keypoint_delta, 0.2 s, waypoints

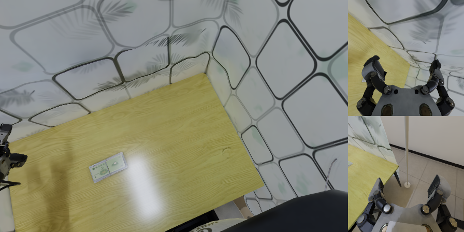R 445 607 440, -74 28 60, 63 1 77, 120. L -467 603 143, -2 44 90, 26 -87 43, 120. Camera 912, 0 94 34, 100 0 0

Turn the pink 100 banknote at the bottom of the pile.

L502510520474528503505518472
